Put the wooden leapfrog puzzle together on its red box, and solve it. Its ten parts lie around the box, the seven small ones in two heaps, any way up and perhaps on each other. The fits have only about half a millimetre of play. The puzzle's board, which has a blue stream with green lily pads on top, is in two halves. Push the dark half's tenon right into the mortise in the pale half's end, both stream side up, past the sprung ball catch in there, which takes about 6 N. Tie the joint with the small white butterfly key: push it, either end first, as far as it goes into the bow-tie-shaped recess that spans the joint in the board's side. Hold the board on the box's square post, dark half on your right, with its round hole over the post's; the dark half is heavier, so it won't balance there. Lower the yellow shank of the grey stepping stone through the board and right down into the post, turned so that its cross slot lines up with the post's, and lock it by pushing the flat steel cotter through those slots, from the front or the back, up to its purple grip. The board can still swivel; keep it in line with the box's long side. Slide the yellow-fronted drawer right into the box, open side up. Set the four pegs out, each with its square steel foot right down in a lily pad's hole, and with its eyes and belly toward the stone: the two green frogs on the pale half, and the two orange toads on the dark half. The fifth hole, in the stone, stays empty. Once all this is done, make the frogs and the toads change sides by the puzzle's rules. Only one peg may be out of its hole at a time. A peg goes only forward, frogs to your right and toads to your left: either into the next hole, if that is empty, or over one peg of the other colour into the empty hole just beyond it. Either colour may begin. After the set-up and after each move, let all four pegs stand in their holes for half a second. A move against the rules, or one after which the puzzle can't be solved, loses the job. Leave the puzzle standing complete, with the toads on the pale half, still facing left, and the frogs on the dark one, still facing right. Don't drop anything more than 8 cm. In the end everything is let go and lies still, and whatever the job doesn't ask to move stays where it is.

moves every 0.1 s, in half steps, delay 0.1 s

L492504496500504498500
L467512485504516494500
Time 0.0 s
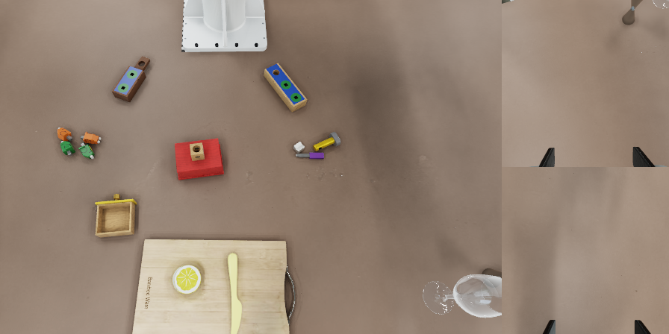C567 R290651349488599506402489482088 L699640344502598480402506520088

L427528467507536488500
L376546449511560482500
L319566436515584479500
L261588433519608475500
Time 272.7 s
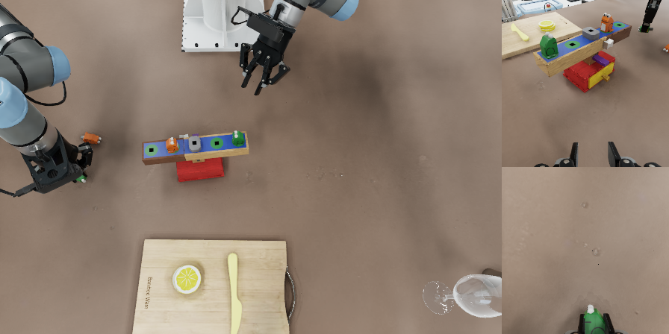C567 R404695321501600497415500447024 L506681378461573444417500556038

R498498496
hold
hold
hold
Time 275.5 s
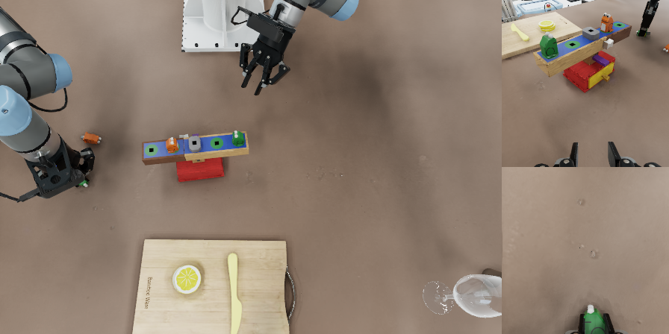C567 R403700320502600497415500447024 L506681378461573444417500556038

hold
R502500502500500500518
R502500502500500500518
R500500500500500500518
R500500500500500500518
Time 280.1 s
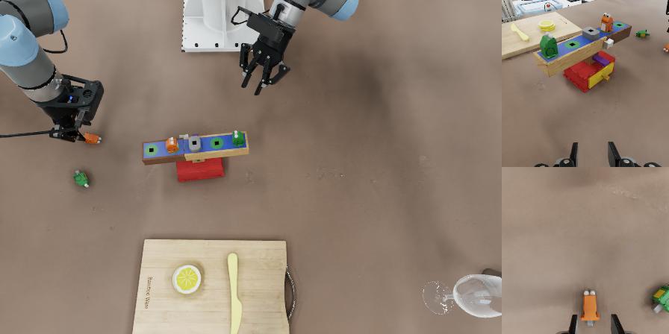C567 R404688349500600500487500401041 L506681378461573444417500556038

R502500504
hold
hold
hold
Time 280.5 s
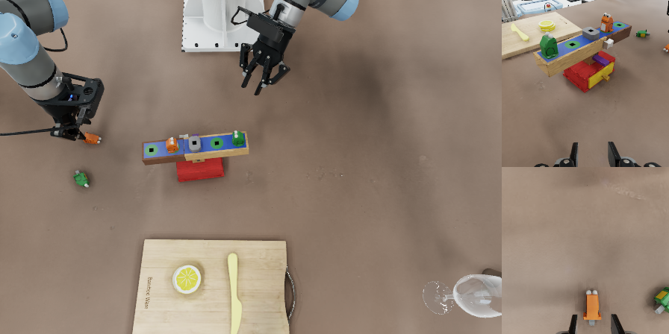C567 R404688349500600500489500401041 L506681378461573444417500556038

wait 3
R500510500500502500491
R500518500500502500491
R500526500500502500491
R500526500
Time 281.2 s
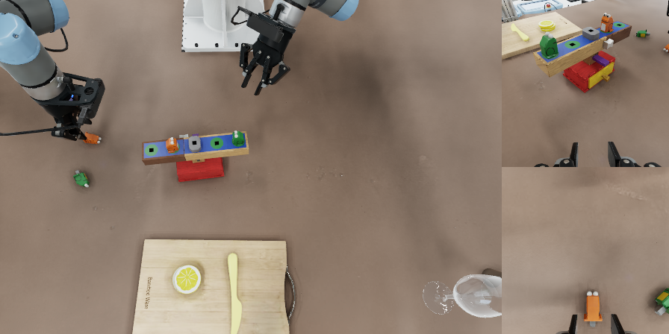C567 R404689350500600500489500401036 L506681378461573444417500556038

R500524498
R500524498
R500524498
R500524500
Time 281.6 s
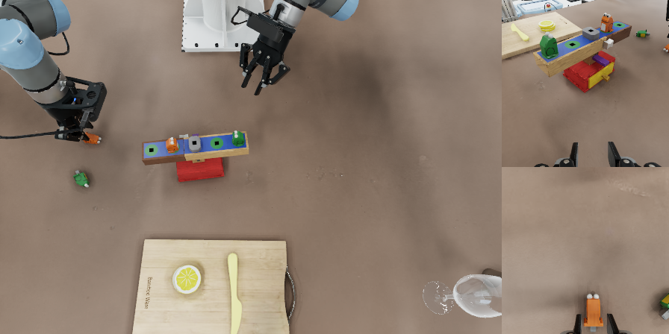C567 R404692350500600500489500401032 L506681378461573444417500556038

R500520500
R500518500
R500516500
R500516500
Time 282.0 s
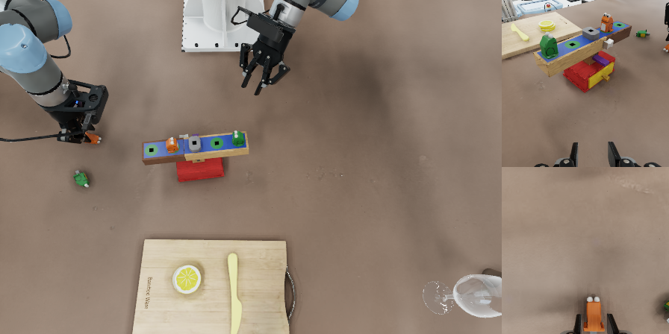C567 R404695350500600500489500401032 L506681378461573444417500556038

R500512500
R500512498
R500512498
R500512498
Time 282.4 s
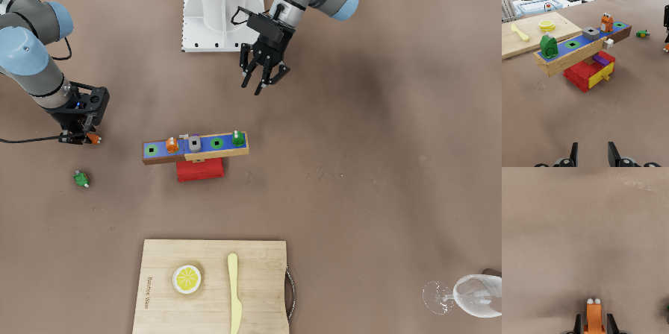C567 R404696350500600500489500401032 L506681378461573444417500556038

R500512500
R500510500
R500510500
R500510500
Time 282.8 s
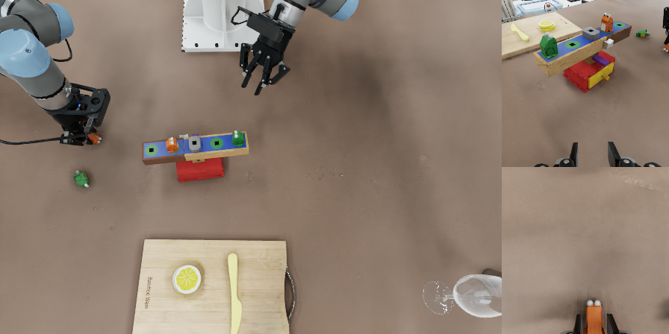C567 R404697350500600500489500401032 L506681378461573444417500556038

R500510500
R500510500
R500508500
R500508498
